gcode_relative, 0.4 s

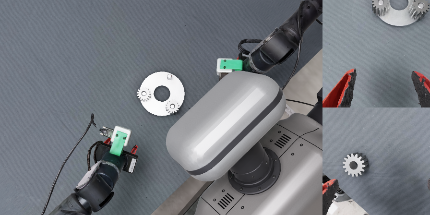R 192 -214 86, 10 29 -95, 64 -75 -16, 96. L 283 142 123, 25 -50 -83, -89 -45 0, 62. Camera 151 125 1207, 12 -12 -99, -69 -72 0

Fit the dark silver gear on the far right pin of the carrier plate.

T1 G91 G1 X-10.6 Y26.4 Z-15.9 A4.2 B-12.1 C11.1 S96.6
T2 G91 G1 X0.0 Y0.0 Z0.0 A0.0 B0.0 C0.0 S63.5
